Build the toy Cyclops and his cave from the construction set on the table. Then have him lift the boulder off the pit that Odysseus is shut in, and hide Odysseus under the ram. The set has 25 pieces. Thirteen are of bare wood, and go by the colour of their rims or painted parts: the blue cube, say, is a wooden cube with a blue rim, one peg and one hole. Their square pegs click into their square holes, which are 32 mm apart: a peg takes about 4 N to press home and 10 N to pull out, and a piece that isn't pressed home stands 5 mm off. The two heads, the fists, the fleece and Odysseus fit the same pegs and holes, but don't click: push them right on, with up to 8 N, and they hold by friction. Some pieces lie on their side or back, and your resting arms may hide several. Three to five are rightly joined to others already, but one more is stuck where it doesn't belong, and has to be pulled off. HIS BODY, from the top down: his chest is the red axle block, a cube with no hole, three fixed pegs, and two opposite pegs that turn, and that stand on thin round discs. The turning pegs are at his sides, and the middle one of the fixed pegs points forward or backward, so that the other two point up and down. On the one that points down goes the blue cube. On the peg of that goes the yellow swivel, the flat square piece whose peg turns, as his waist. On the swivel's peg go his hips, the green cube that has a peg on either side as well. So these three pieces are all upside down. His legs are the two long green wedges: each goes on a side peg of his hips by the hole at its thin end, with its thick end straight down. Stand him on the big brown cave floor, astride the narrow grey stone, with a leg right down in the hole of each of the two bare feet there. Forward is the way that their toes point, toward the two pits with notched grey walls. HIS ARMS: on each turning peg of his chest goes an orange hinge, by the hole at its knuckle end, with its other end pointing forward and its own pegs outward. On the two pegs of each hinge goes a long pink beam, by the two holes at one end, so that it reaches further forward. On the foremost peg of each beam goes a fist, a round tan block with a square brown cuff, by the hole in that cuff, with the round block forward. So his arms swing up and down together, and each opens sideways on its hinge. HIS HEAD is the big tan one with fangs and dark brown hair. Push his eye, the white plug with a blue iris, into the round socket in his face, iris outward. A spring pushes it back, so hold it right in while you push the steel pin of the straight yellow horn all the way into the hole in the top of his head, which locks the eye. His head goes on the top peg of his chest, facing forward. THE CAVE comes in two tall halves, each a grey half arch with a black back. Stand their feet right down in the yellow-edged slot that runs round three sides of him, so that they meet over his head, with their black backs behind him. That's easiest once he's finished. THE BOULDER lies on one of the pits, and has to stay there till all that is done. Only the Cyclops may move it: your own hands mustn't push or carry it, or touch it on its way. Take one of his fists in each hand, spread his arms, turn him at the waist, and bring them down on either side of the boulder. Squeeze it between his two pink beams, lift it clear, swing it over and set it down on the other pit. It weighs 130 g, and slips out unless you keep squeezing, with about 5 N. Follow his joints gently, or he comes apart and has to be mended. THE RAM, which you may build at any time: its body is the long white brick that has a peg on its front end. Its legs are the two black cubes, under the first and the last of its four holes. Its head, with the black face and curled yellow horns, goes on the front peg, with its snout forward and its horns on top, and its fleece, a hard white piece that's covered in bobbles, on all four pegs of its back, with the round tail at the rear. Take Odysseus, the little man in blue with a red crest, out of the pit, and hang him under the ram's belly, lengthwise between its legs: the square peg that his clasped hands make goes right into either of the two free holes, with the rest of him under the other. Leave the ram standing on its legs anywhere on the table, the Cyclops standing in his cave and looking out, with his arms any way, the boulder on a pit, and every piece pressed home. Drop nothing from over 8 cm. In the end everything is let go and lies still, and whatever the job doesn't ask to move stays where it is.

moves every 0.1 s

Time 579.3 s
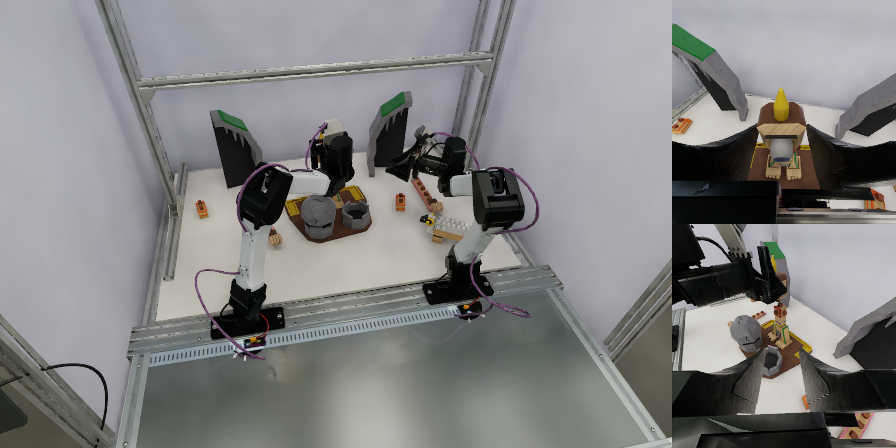C543 R540689519408496538538500593049 L487685538463499593593494537072

L510511506496502505490
L509514505496502505490
L508515505496502505490
L509514505496502504490
